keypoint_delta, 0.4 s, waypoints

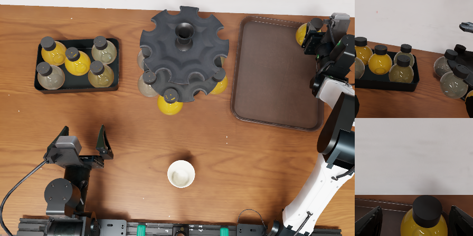R 446 758 564, 5 21 98, 100 0 -5, 60. L -220 712 213, 3 8 100, 99 -16 -1, 93. Camera 905, 2 94 33, 100 -2 0

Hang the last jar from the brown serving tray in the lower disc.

R509515495504510500513511493 L500500500500500500500500500
